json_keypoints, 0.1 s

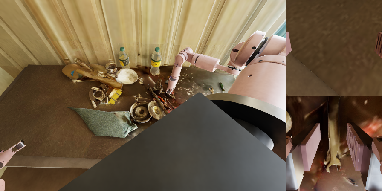R 395 -528 17, 1 0 -100, 30 -95 1, 29. L 585 435 97, 76 -1 -65, 2 -100 4, 81. Base. Head -35 54. Camera 52 -36 791, 47 -33 -82, -58 -81 0
{"right": {"points": [393.7, -527.3, 137.5, 387.0, -504.2, 17.3, 402.0, -551.3, 17.6]}, "left": {"points": [494.5, 436.8, 175.0, 586.3, 384.8, 98.6, 584.4, 486.1, 94.7]}, "base": [0.0, 0.0, 0.000], "head": [-0.619, 0.949]}

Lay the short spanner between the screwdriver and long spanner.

{"right": {"points": [393.9, -527.2, 136.2, 387.0, -503.7, 16.1, 402.3, -551.7, 16.4]}, "left": {"points": [494.5, 436.8, 175.0, 586.3, 384.7, 98.7, 584.5, 486.0, 94.7]}}
